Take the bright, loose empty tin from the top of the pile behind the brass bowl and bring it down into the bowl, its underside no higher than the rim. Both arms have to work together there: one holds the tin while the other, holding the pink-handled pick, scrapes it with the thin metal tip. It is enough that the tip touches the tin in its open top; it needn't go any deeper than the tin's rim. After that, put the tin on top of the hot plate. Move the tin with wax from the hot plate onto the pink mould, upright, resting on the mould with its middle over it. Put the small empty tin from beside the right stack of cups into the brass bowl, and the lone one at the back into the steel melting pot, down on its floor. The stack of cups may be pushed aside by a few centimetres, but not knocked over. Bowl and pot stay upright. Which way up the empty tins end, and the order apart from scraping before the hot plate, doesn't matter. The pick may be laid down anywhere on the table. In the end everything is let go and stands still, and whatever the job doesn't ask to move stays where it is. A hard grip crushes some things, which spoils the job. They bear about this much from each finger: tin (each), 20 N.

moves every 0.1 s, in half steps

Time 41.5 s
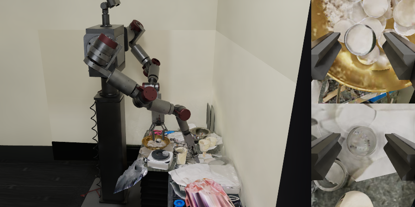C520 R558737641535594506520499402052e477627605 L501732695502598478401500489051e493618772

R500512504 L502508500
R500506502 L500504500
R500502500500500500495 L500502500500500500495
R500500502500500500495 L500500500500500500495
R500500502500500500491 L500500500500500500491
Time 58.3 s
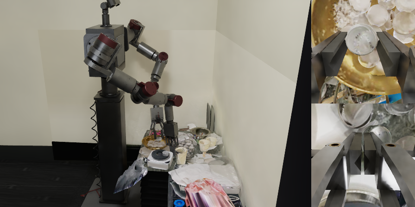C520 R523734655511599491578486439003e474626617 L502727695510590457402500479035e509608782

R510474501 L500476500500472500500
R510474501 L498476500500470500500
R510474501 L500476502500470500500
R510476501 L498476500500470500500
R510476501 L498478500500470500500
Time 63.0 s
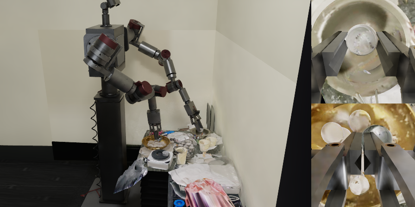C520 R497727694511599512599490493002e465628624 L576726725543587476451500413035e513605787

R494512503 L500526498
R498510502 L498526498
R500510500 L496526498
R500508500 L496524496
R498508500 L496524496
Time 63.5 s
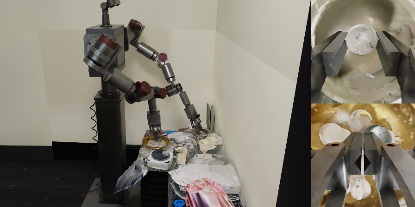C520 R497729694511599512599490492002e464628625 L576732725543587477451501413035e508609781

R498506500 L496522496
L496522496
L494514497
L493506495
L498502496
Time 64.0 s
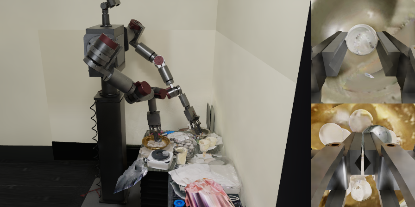C520 R497730694511599513599490492002e464628625 L576735725543587476451500413035e503613775

hold
hold
hold
hold
R500500500500500500511 L500502500500500500514
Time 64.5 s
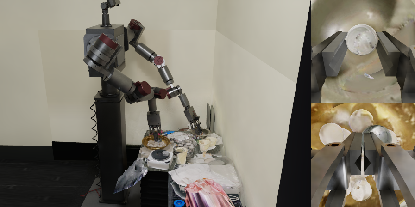C520 R497730694511599513599490492004e464628625 L576736725543587476451500413036e502613775

R500500500500500500511 L500502500500500500513
R500500500500500500508 L500500500500500500509
hold
hold
hold
hold
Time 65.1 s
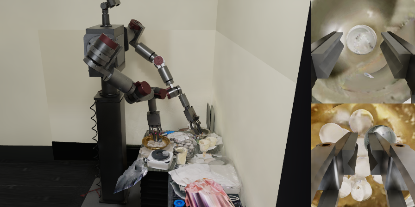C520 R497730694511599513599490492012e464628625 L575736725543587476451500413046e503613776

R500492500 L500490500
R500482500 L498480500
R500478500500500500540 L506470501
R502480498500500500540 L512466503501506494500
R504480500500500500535 L508468503502504496500e529482545
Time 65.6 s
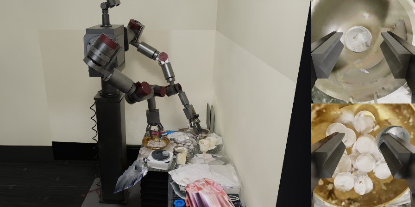C520 R496726694510599512599491493048e465629624 L574731725542587476451500413046e510607782

R502480500500500500516 L509470505
R502480500500500500506 L504472504
R502480498 L504472504
R502478498 L504472502
R502478500 L506472501
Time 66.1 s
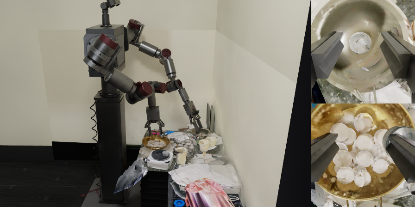C520 R496721694510599512599491493058e466628623 L574724725542587476451500413046e515602788

R502480500 L506472501
R502478500 L504472502
R502478498 L504474502
R502480498 L504474502
R502490498 L504484502
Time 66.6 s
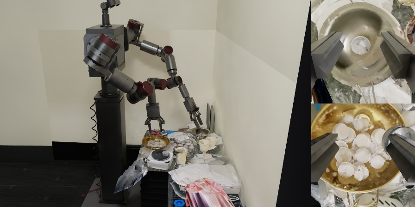C520 R496716694510599512599491493058e468628622 L575718725542587476451500413046e518598791

R502496500 L504494502
hold
hold
hold
hold
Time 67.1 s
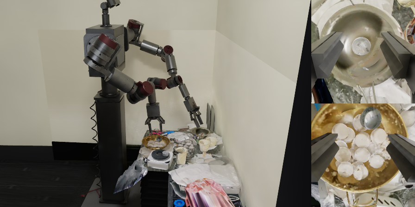C520 R496715694510599512599490493058e468628622 L575718725543587476451500413046e518598791

hold
hold
hold
hold
hold
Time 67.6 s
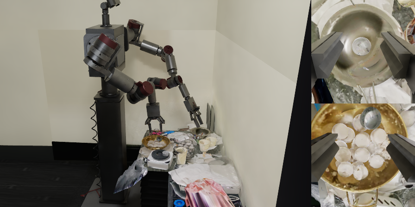C520 R496715694510599512599490493058e468628622 L575718725543587476451500413046e518598791

hold
hold
hold
hold
hold
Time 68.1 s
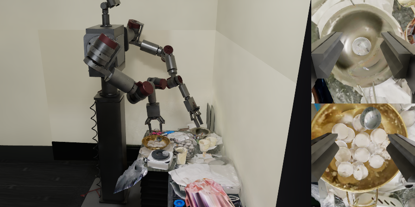C520 R496715694510599512599490493058e468628622 L575718725543587476451500413046e518598791

done
